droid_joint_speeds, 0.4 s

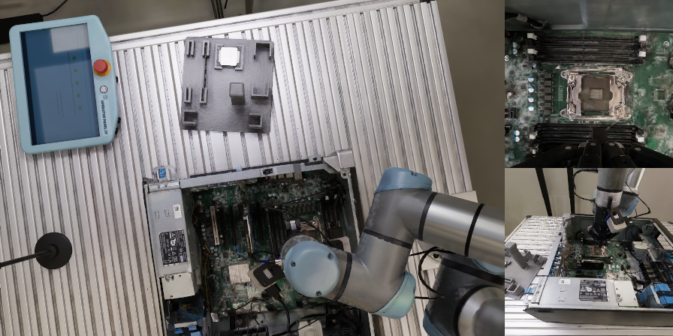R joints 61 -102 135 -123 -89 -27, 360 -45 102, 1 -1 -100, 6 100 0, 0. Camera 424 -163 1088, -1 -6 -100, -98 19 0

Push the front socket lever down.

[-0.17, 0.23, 0.13, -0.36, 0.00, -0.17, 1.00]
